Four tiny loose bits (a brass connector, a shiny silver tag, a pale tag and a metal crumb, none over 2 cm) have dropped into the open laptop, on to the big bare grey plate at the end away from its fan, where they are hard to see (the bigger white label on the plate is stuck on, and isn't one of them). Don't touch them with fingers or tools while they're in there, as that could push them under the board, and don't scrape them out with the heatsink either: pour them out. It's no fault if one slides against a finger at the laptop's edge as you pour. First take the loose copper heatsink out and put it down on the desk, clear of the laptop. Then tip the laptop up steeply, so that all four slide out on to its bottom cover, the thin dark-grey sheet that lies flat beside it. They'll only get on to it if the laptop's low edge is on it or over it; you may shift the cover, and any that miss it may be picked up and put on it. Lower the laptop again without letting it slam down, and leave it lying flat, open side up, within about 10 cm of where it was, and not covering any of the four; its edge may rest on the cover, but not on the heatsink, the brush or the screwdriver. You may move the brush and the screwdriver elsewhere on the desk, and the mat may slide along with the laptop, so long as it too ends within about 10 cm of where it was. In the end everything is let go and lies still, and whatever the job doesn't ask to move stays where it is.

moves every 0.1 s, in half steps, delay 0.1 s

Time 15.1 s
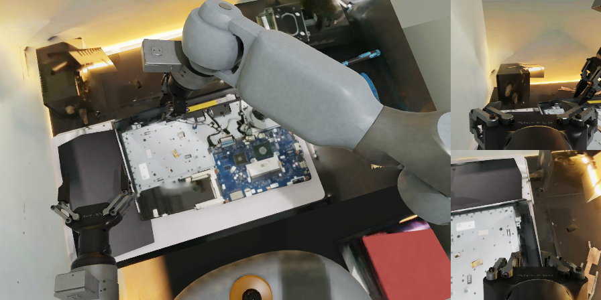C576 R459679312460591493484500599034e563602265 L433660282480526594598502520102e471656124

R502512500501500494490
R502514500
R502512500501500494490
R504514501
R504512501501500494490
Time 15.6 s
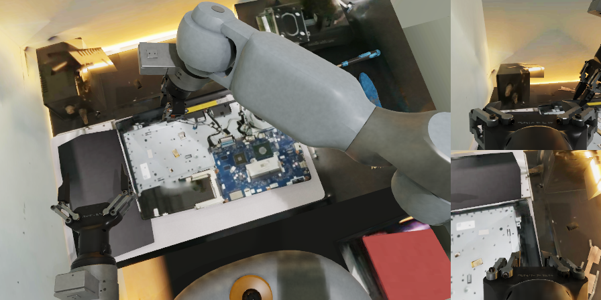C576 R459682312463593494484500599034e561601265 L433660282480526594598502520102e471656124

R506512501e493486504
R506512501501500496514e495486505
R508514502501500496511
R508512500501500496509
R511518498
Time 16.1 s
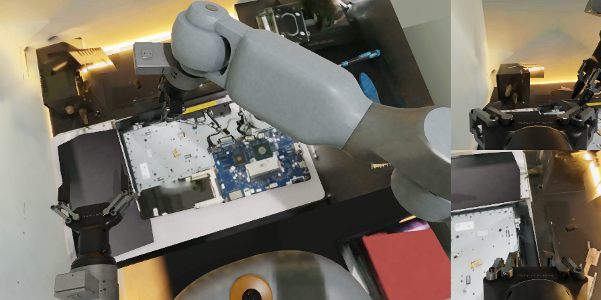C576 R458681313464593495483499599044e560599266 L433660282480526594598502520102e471656124

R511518496
R511518496
R513518497
R513518497
R513518497
R513518497
R513518497
R511514498
R507510498
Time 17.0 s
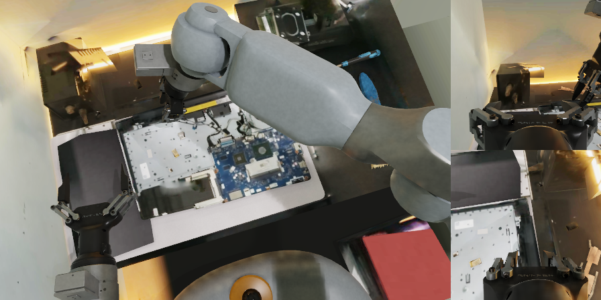C576 R459682313465593495483499599044e560599266 L433660282480526594598502520102e471656124

R504506499
R504504499
R502504499
R502504499
R502504499
R502504499
R502504499
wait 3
R508480502498500501500
R514458503497498505500
R550452522498496516500
R583462532496492524500
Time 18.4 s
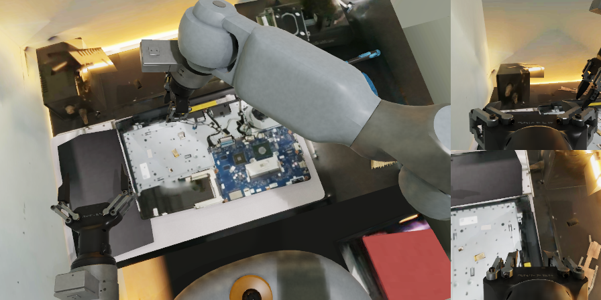C576 R463677313461592493481500598044e567598266 L433660282480526594598502520102e471656124

R614486540494492525500
R611496535494490525500
R611500533494490525500
R612500537494492525500
R616506540492494525500
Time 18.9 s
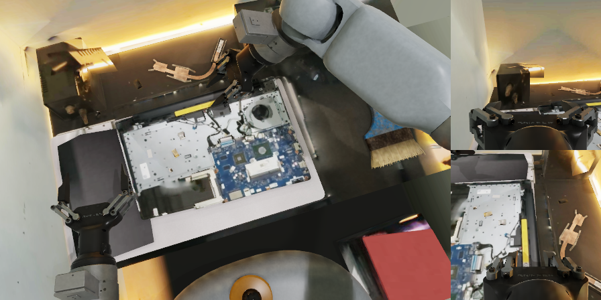C576 R491675322442580483471500596044e587601265 L433660282480526594598502520102e471656124

R613510542492494523500
R585520533496498516500
R554524525498502510500
R519512509
R503504505
